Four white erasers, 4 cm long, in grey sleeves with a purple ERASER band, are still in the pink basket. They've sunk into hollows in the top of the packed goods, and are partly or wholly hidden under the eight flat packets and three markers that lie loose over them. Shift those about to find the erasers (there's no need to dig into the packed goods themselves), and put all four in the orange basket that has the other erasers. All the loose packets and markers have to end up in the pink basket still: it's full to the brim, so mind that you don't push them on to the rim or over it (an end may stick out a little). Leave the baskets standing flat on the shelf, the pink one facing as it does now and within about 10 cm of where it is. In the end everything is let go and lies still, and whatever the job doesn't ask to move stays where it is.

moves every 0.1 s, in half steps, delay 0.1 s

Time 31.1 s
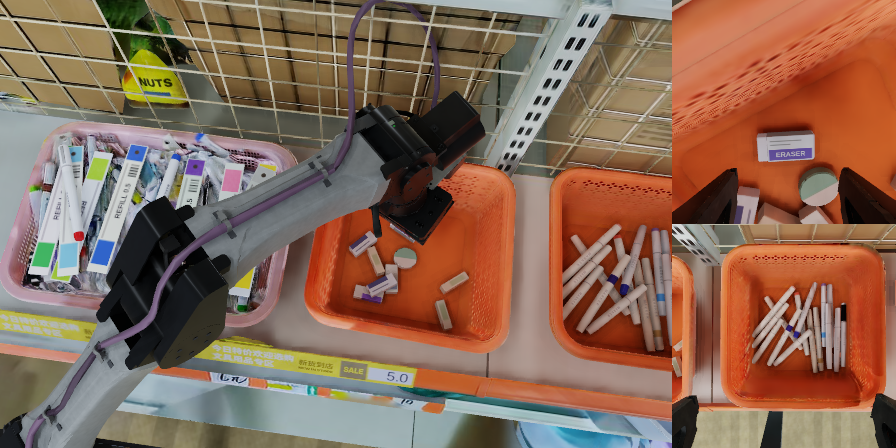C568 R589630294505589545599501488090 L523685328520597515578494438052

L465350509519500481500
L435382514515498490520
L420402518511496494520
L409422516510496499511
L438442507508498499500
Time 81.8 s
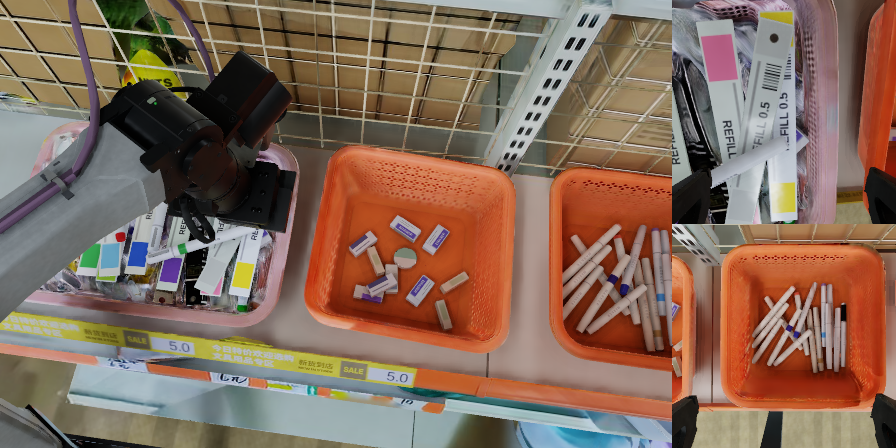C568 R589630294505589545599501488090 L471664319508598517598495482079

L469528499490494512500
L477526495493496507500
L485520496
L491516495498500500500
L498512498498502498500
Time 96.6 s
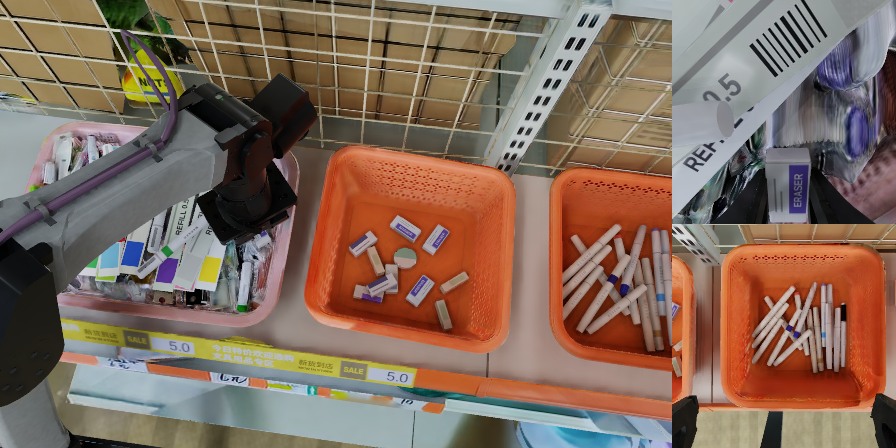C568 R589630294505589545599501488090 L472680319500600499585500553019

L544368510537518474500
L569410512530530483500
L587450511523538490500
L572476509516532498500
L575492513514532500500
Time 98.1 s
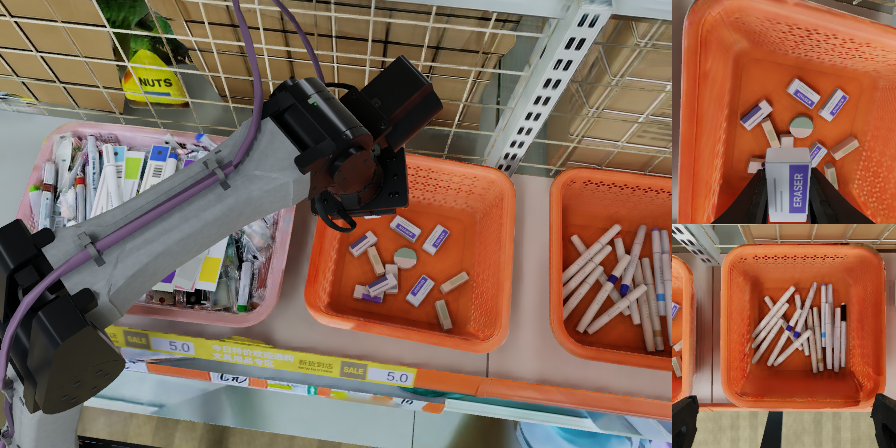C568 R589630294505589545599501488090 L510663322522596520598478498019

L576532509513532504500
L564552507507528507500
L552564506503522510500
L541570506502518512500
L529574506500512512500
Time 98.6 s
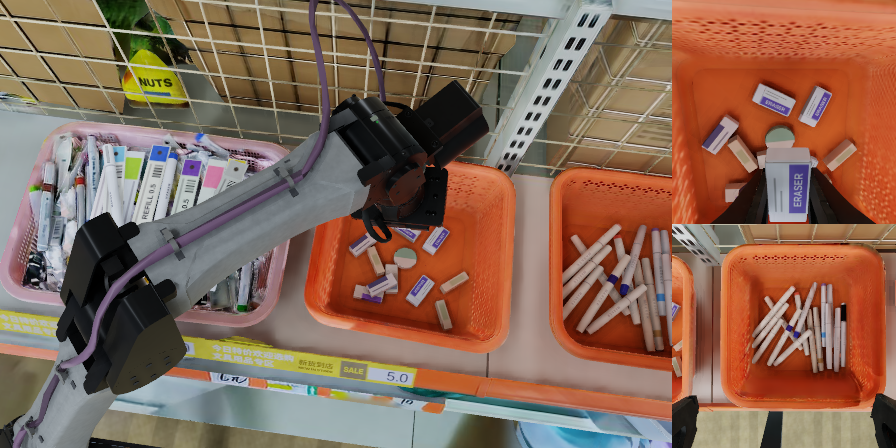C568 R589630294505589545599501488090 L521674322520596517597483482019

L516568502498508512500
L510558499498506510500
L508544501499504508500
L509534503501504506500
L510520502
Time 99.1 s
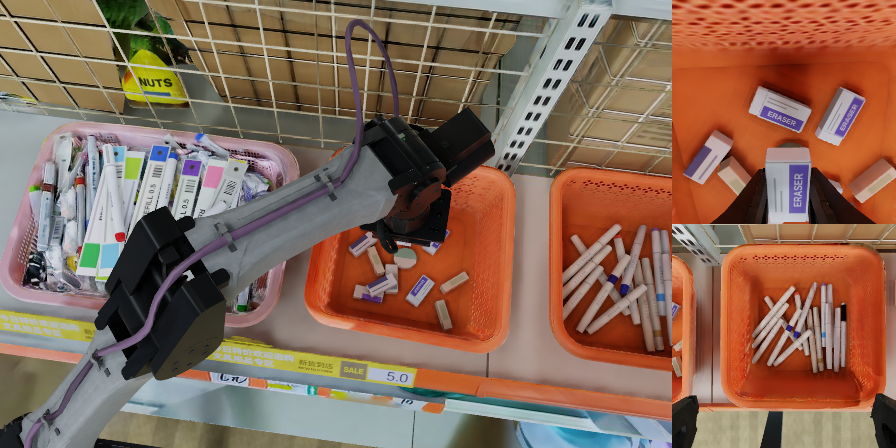C568 R589630294505589545599501488090 L522688322512599512597490479019

L511518504502504500500
L513516504
L511522504502506498500
L509528503500506498500
L506532501498506498500
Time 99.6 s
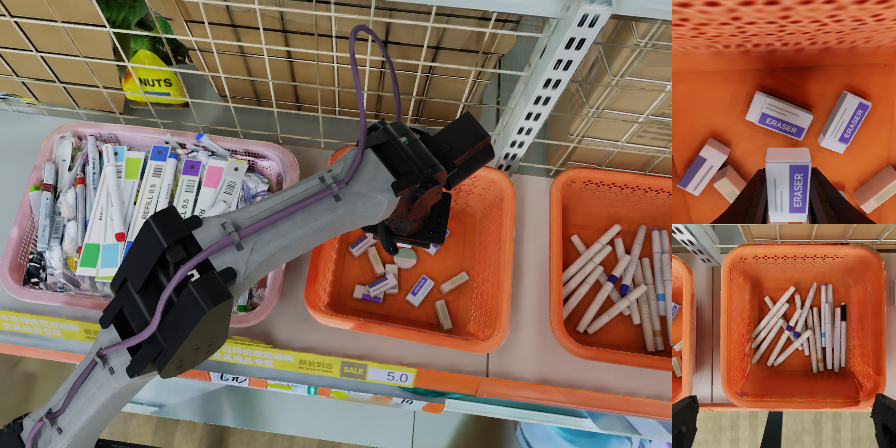C568 R589630294505589545599501488090 L522690322512599512597491478019

L510530499497506496500
L510528500497504496500
L508522501
L509516503
L507514503500502498514
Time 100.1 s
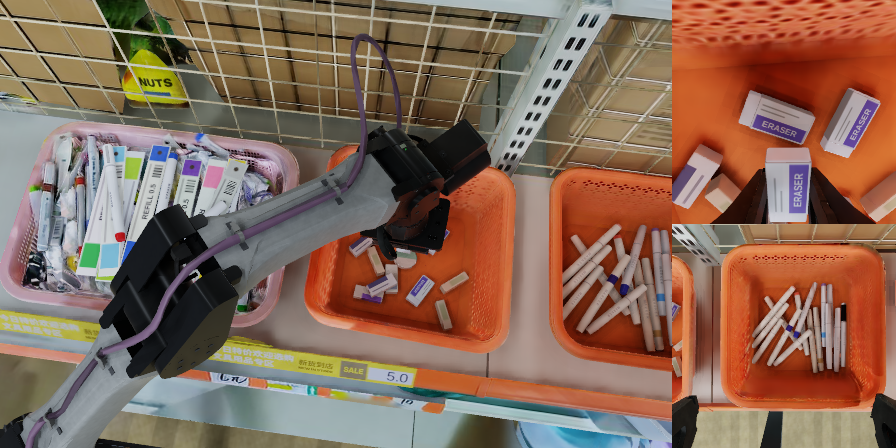C568 R589630294505589545599501488090 L523693321513599510596489476019

L505514503498502500510
L504514501498502500505
L502514502
L505512503
L505510503
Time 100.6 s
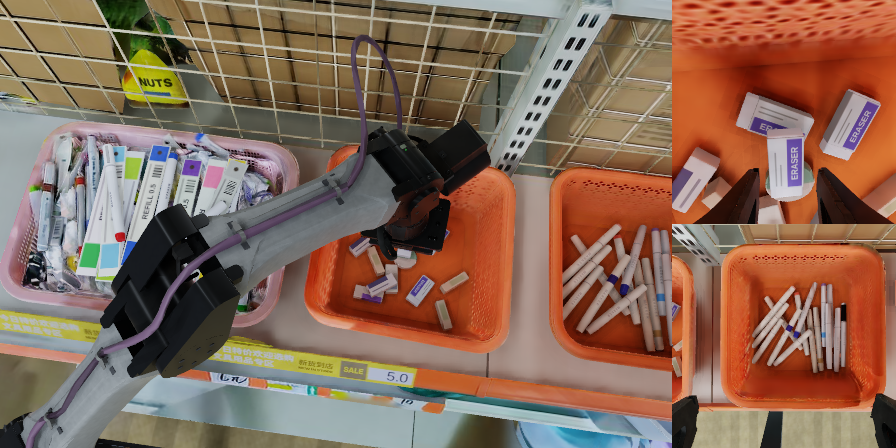C568 R589630294505589545599501488090 L523693321514599510596489476029

L505510503
L504510501
L504510501
L504508501
L505506503
L505504503
L505504503
L505504503
L505504503
L505504503
L505504503
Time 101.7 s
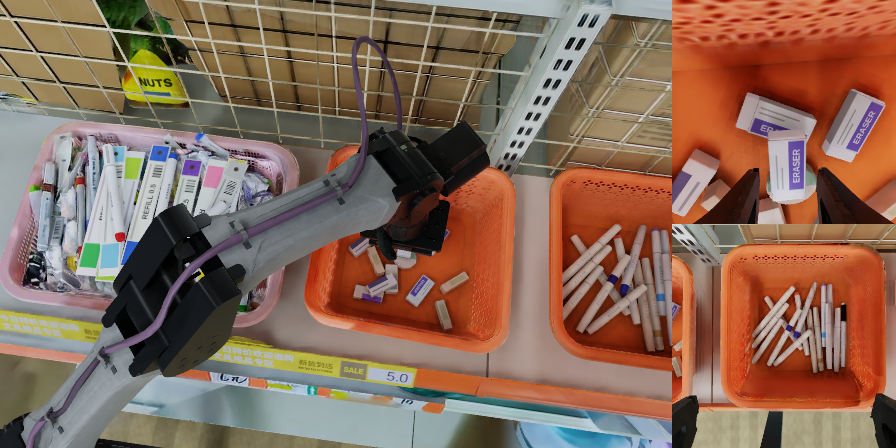C568 R589630294505589545599501488090 L523694321513599509596489475029

L505502503
L503500504
L503500504
L503500504
L503500504
L503500504
L503500504
L503500504
L503500504
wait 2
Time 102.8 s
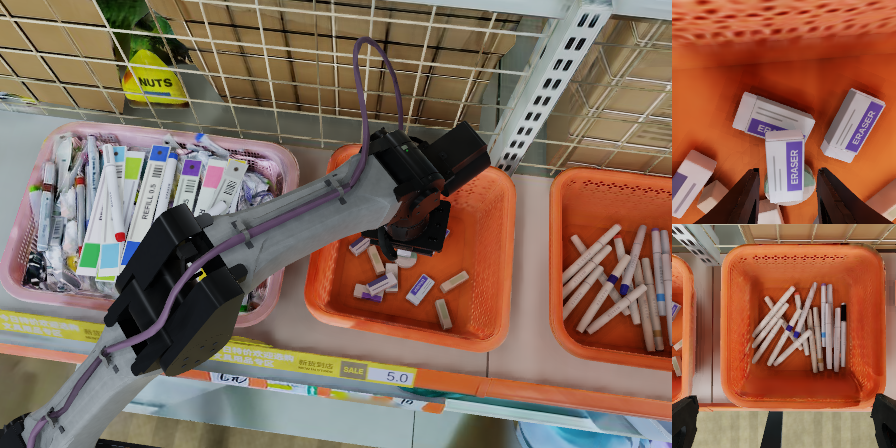C568 R589630294505589545599501488090 L523695321513599509596489475029

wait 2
L507452505507500491500
L511408508513500482500
L514362510518500475500
L514320510524500468500
L509344505520500473500
L488350490515500480500
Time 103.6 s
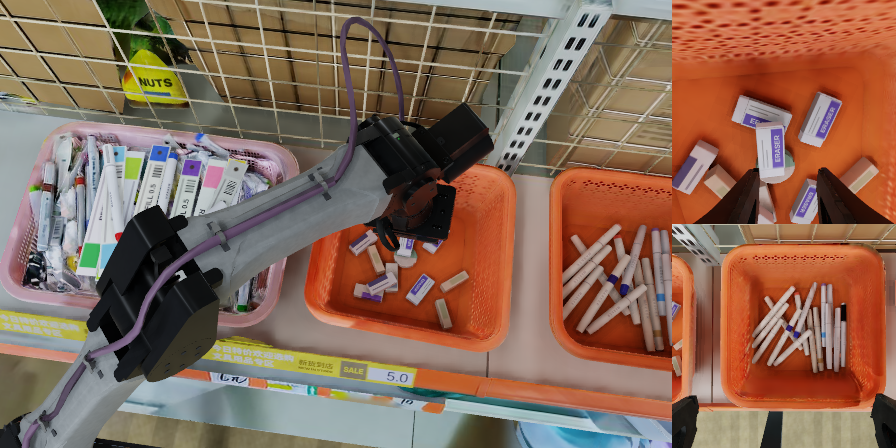C568 R589630294505589545599501488090 L525682323522596515595482474029

L470360476512500486500
L438370453504500497540
L411374434497500505540
L404406429490500514540
L411444434487500520522
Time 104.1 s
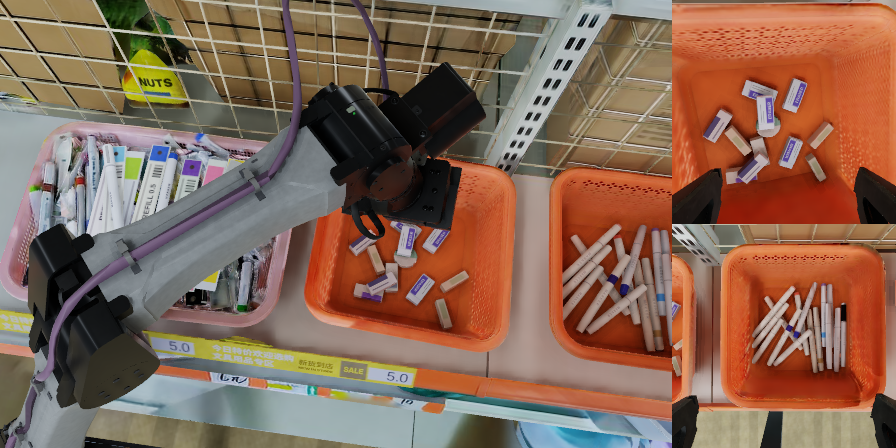C568 R589630294505589545599501488090 L519659319528594519594477473073

L423476443485500520512
L436486451487500520500
L445480458490500514500
L452472463493500509500
L461468467497500505500
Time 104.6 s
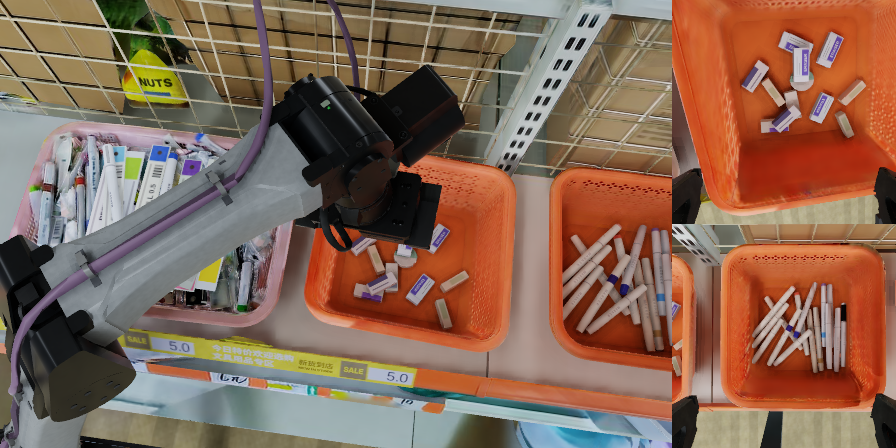C568 R589630294505589545599501488090 L509657312517598511596486475089

L470476474499500504500
L477484481
L482494485499500504500
L484498486497500505500
L486498488
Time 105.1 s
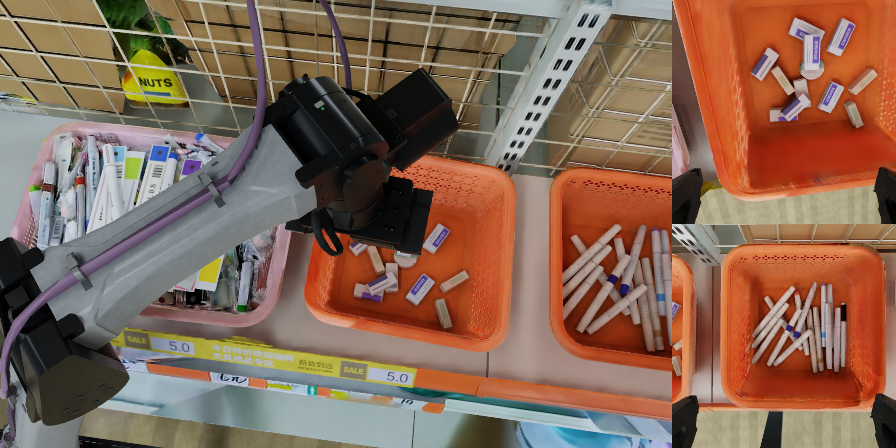C568 R589630294505589545599501488090 L506657310515598510596488475089

L488498488
L488498488
L488498488
L486498486
L486498488
L486498486
L488498488
L488496488
L488496488
L488496488
L488496488
L488496488
L488496488
L488496488
L488496488
L488496488
L488496488
L488494490
L493490491
L495488493
L497488494
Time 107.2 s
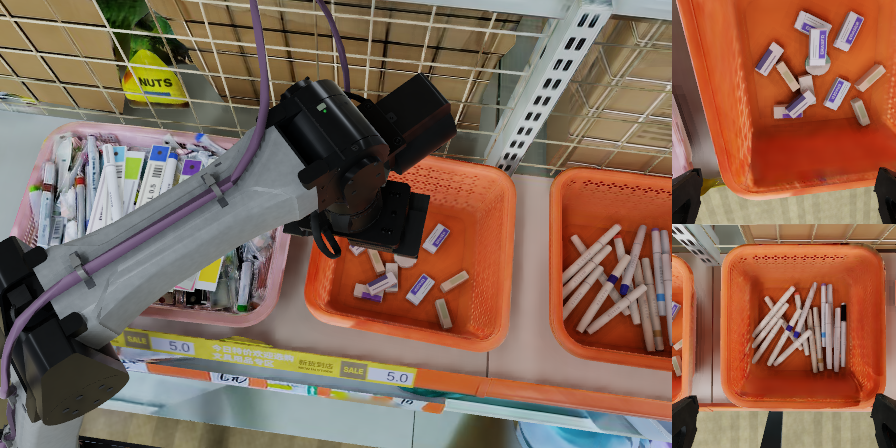C568 R589630294505589545599501488090 L505658310513599508596490475089

L497486494
L497484496
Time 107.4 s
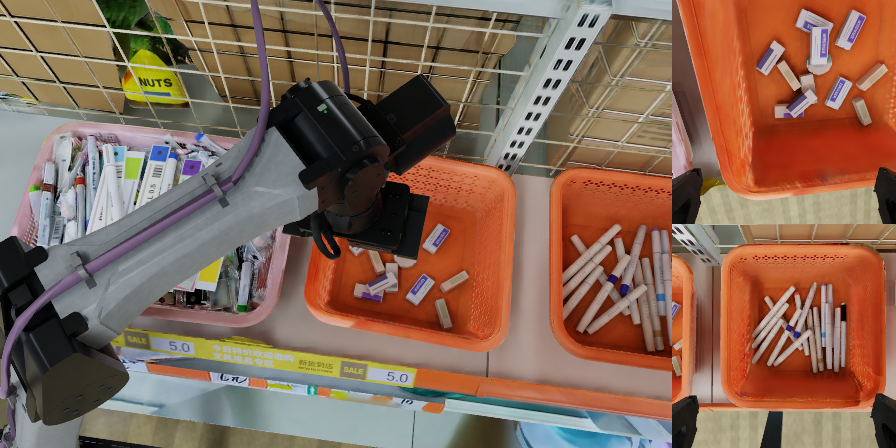C568 R589630294505589545599501488090 L505659309512599508596490475089

done
